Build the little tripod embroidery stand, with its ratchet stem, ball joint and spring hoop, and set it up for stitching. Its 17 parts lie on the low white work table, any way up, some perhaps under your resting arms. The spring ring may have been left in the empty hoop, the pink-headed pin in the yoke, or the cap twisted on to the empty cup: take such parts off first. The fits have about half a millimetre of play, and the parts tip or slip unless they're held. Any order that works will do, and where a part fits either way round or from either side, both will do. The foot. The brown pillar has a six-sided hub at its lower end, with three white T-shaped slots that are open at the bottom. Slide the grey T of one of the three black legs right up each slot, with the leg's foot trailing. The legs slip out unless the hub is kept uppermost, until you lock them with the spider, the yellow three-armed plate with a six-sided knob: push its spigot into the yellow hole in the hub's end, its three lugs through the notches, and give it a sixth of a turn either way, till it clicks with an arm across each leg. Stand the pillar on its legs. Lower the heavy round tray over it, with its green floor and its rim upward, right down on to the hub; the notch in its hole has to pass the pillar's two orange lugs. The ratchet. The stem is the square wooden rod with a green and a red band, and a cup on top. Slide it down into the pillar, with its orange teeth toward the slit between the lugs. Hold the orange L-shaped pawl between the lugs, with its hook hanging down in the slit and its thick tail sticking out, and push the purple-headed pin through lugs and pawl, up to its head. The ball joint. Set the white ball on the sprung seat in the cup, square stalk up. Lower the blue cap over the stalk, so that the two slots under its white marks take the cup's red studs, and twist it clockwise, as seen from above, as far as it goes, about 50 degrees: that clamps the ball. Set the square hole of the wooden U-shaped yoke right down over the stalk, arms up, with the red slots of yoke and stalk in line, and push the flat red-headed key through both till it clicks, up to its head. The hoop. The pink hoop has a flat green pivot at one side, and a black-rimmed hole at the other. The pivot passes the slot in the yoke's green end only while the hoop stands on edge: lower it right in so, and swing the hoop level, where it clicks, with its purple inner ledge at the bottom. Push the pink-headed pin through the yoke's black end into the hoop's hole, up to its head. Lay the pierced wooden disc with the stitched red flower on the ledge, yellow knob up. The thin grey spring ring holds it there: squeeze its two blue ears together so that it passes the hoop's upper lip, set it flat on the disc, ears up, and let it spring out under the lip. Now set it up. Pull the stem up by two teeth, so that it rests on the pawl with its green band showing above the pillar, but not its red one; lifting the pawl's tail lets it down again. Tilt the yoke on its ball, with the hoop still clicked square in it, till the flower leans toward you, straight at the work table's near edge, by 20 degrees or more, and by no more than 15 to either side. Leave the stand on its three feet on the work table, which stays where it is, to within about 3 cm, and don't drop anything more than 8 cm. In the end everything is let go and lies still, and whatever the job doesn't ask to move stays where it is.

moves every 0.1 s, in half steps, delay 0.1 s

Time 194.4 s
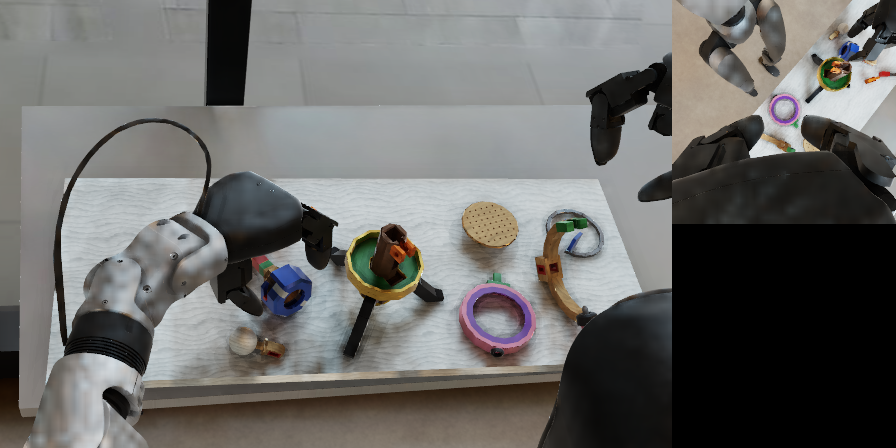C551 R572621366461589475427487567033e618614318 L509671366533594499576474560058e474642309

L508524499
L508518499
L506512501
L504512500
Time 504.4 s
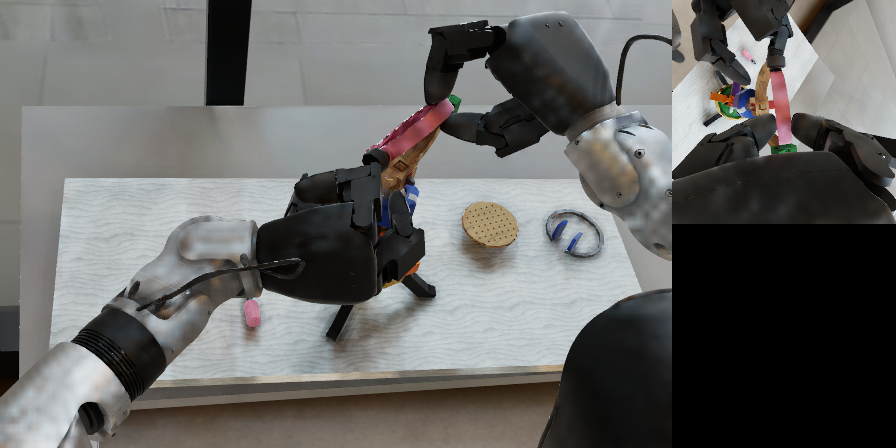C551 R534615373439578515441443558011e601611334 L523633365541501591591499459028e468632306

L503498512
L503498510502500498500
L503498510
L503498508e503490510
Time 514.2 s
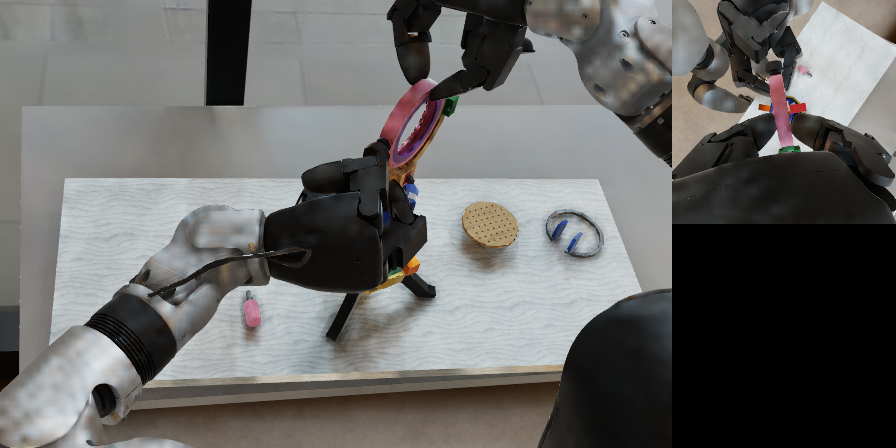C551 R531614378469589466434505575012e581597336 L524633368541499591591499459011e469632309

hold
R502500498505502511492
R504500498512502521492
R503500494518502526492
R501498492520502528492
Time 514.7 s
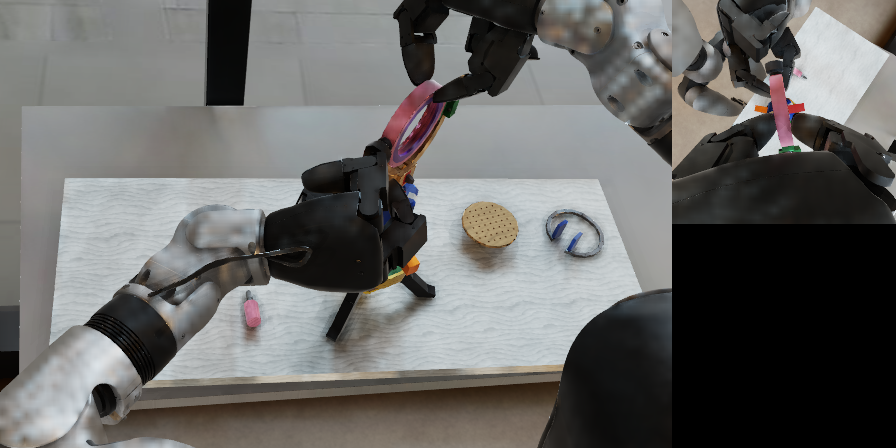C551 R532615378460587471434495575012e586599336 L524633368540499591591499460011e469632309

R501498490522502526492
R501498490522502526492
R501498490522502526492
R501498490522504528492
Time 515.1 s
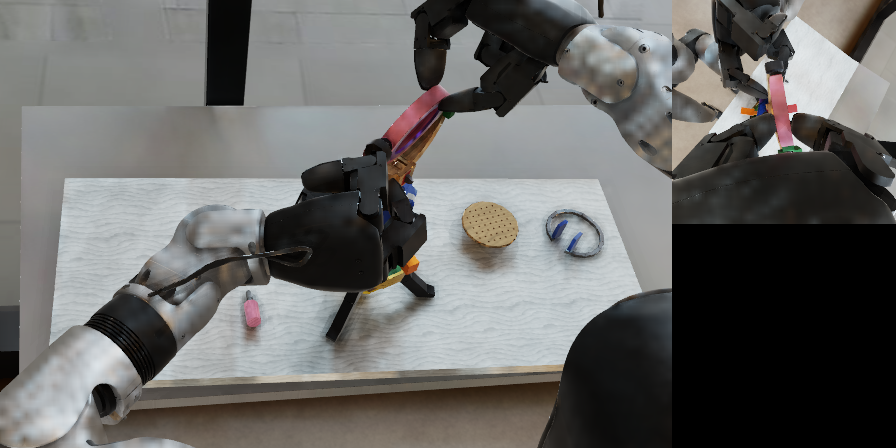C551 R534615377446582483439475575012e593604335 L524633368540500592592499460011e469632309

R499496492514502517492
R496496496507500509492
R496494498
R496494498
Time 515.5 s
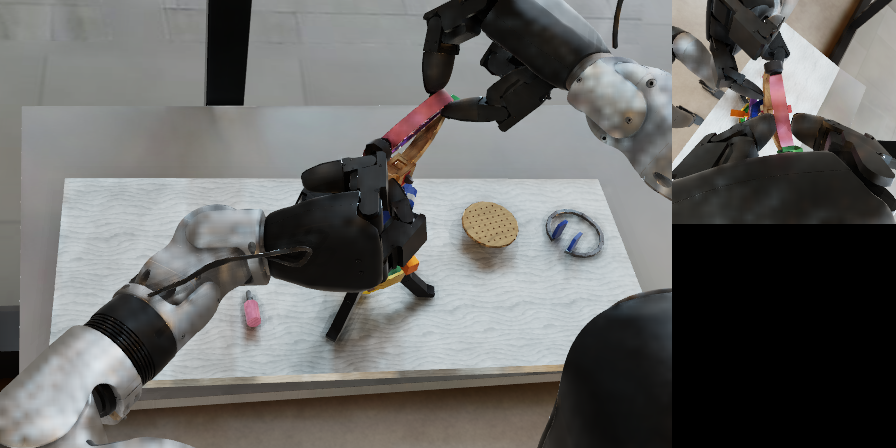C551 R534615376440579488442467575012e597607335 L524633368540499592591499460011e469632309

R496494498
R496494498
R496494498
R496496498
R496496498
R498496498
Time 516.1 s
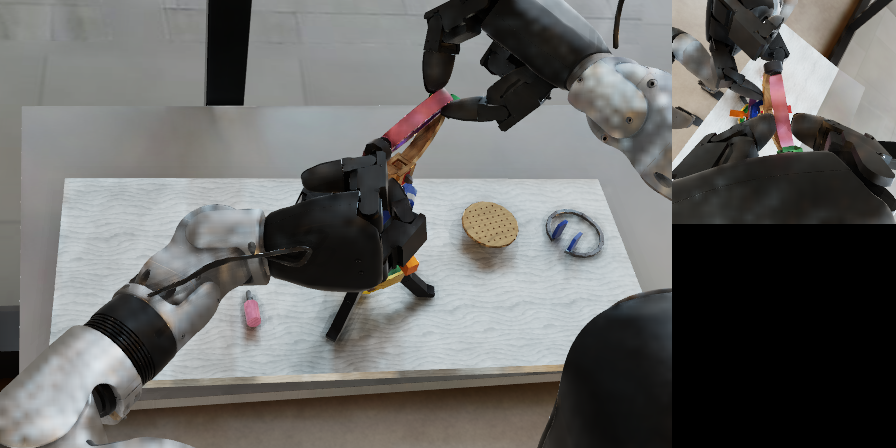C551 R534615376439578489442466574012e597607335 L524632368540499591591499460011e469632309

R498496498
R498498498
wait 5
R500498500498500502492
R502498502496500504492
R502498504495500506492
R504500504495500508492
R506502503501502512492
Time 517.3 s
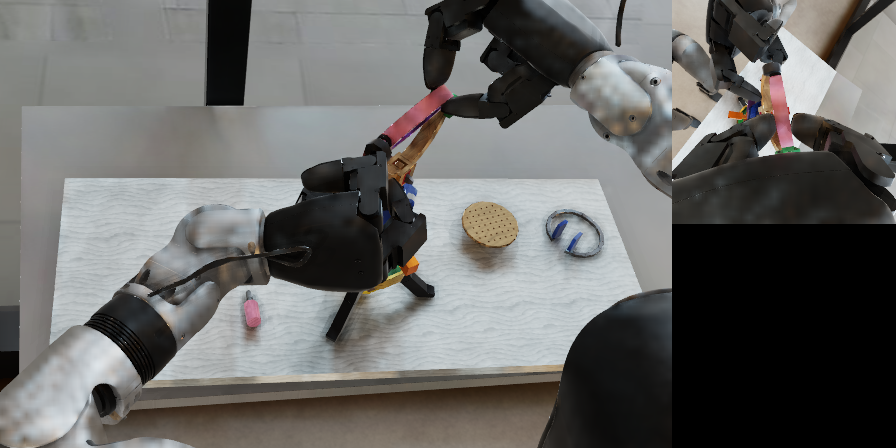C551 R534614376437577487443465574012e597608335 L524632368540499591591499460011e469632309

R506504501508504517492
R506504499512506517492
R504504496512506517492
R504504496513506515492
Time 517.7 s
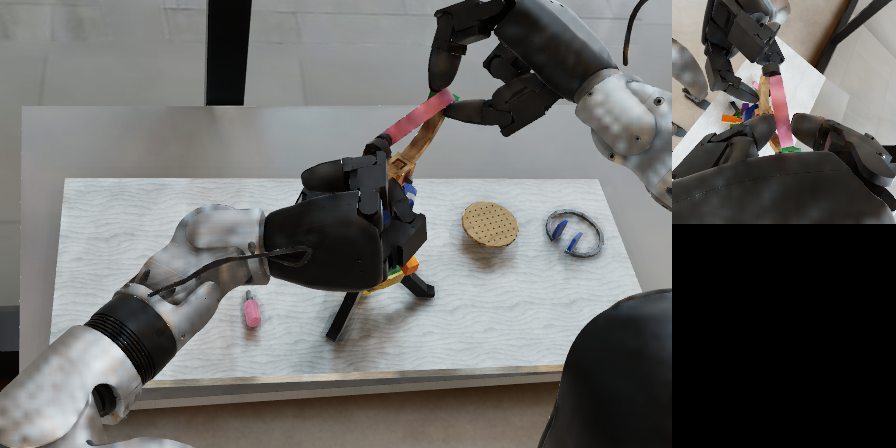C551 R535615376429570493448455573012e600612334 L524633368540499592592499460011e469632309

R506504499515504515492
R504502498511504509492
R502500500506502505492
hold
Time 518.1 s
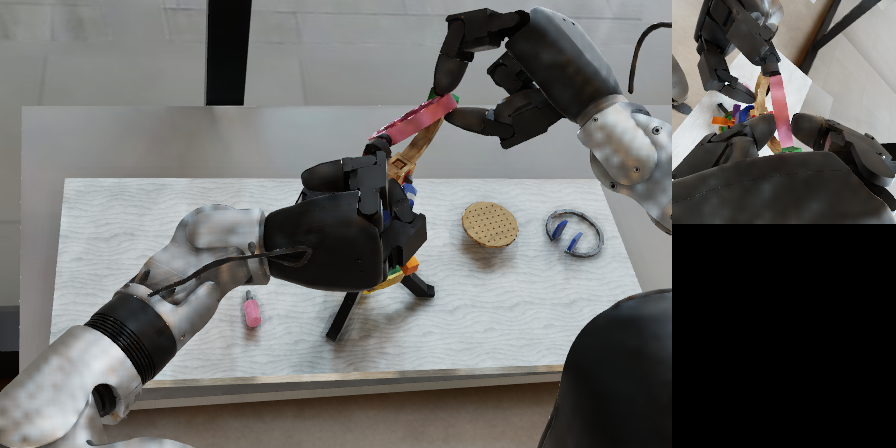C551 R535616375424565498453448571012e602615334 L524633368540499592591499460011e469632309

hold
hold
R504504500511502509492
R506506499520504520492
R507508495528504525492
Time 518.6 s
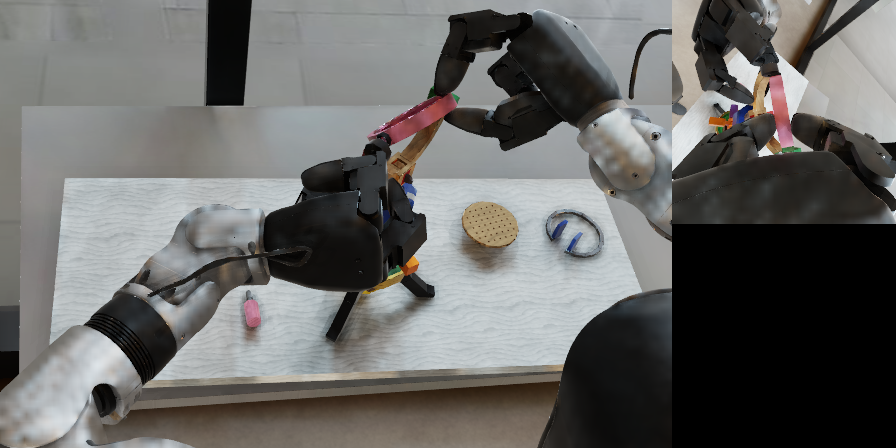C551 R536616375420560501457441568012e603618333 L524633368540499592592499460011e469632309

R507506495530504527492
R507506495532504527492
R507508495531504529492
R507508495531504529492
